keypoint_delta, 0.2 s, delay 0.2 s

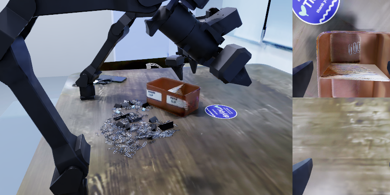R 181 144 455, 77 62 15, 19 1 -98, 86. L 164 276 872, 16 99 -4, -69 8 -72, 85. Camera 435, 0 40 92, 100 0 0

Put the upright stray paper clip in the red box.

done
